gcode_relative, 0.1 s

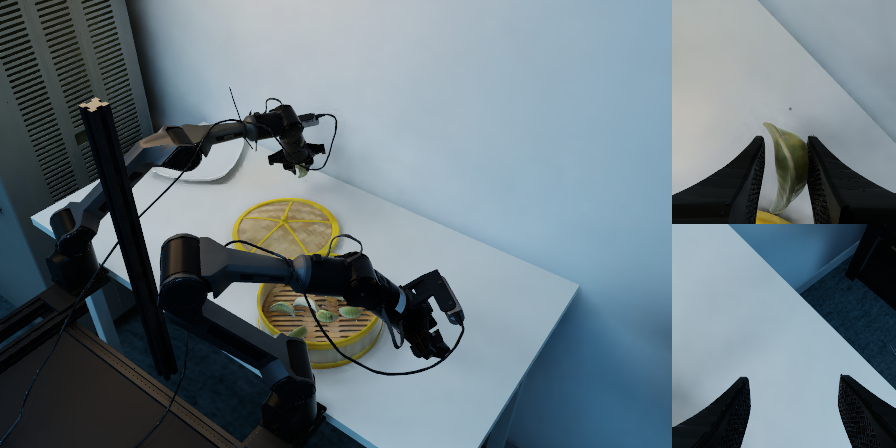R 186 -459 164, 48 -42 -77, -66 -75 1, 57. L 561 133 72, 43 20 -88, 67 -73 16, 27. Camera -473 -721 978, 63 45 -63, 58 -81 0

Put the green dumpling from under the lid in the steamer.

T1 G91 G1 X0.0 Y0.0 Z0.0 A0.0 B0.0 C0.0 S57.0
T2 G91 G1 X0.1 Y-0.9 Z0.4 A0.0 B0.0 C0.0 S0.0
